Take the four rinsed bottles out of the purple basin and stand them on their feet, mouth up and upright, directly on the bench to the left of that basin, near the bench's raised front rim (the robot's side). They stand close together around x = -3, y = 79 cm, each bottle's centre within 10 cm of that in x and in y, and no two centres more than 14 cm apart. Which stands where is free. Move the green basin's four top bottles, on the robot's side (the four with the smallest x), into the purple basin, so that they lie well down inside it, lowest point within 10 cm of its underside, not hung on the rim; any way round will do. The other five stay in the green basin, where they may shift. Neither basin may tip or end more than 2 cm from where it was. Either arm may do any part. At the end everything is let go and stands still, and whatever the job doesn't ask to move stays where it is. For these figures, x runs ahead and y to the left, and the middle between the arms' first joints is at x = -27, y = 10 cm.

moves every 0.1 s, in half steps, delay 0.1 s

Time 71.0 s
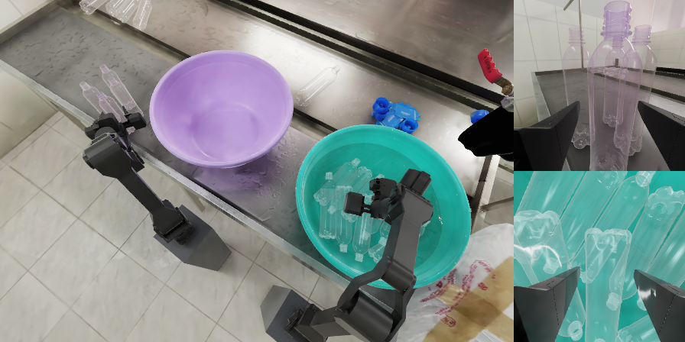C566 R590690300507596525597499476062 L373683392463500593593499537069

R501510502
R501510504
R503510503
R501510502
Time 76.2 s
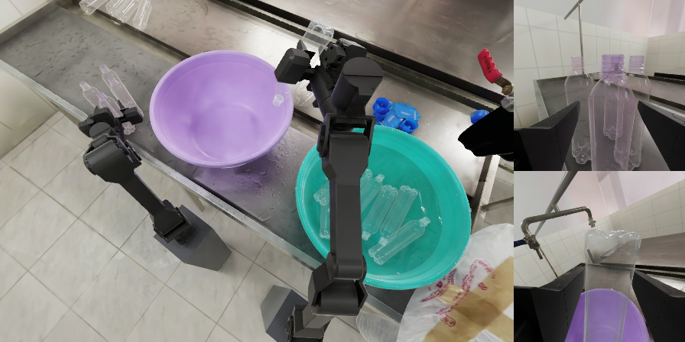C566 R529591363479500598590539520049 L374672392463495593593501537069

L520382473509498512500
L525376465509498512500
L532376454509498514500
L539374445509498514500
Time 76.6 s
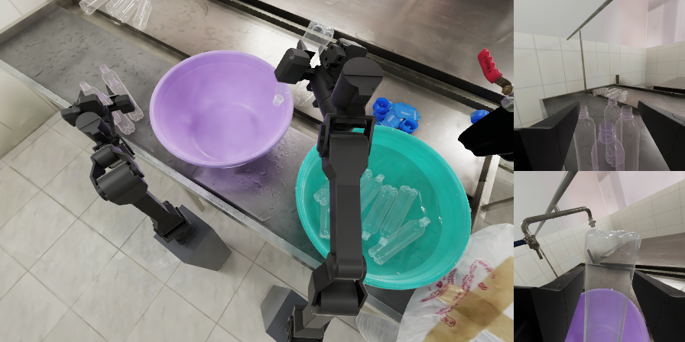C566 R529591363479500598590539520049 L378648386463486592592506538069

L548382439509498514500
L554390433511498513500
L555402430511498513500
L555416430509498514500
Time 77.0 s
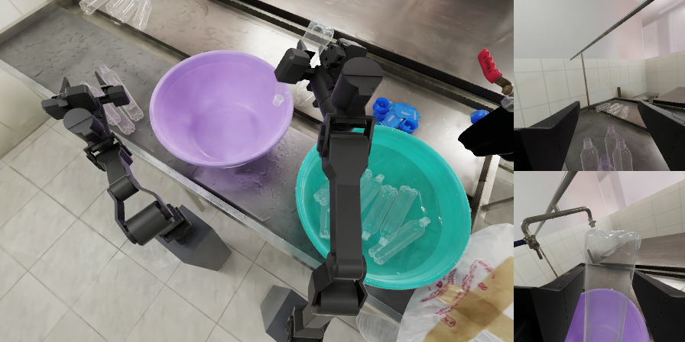C566 R529591363479500598590539520049 L387624374464476590591512540069

L553432435509498512500
L548446439508498510500
L540460448505500507500
L531472463504500505500
